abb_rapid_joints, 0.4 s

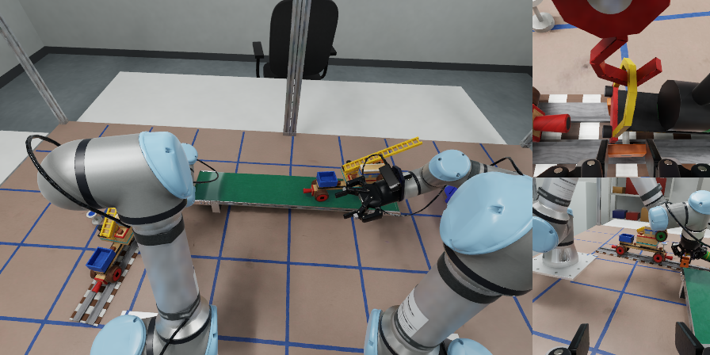R joints 70 -82 114 -62 -37 200, 404 -147 221, -21 93 -31, 97 25 8, 72. L joints -75 -112 -121 -23 121 -65, 532 508 49, 7 54 -84, 99 -13 0, 35. Camera -110 57 897, 67 3 -74, 6 -100 1
T_ROB_R: MoveAbsJ [70.4,-82.3,114.0,-62.2,-37.3,200.2], vmax, fine, tool0;
T_ROB_R: g_MoveTo 72.2;
T_ROB_L: MoveAbsJ [-75.2,-112.5,-120.5,-22.8,121.3,-64.9], vmax, fine, tool0;
T_ROB_L: g_MoveTo 35.4;

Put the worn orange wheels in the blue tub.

T_ROB_R: g_MoveTo 72.1;
T_ROB_L: MoveAbsJ [-77.3,-110.8,-121.9,-24.0,121.8,-67.2], vmax, fine, tool0;
T_ROB_L: g_MoveTo 0.1;
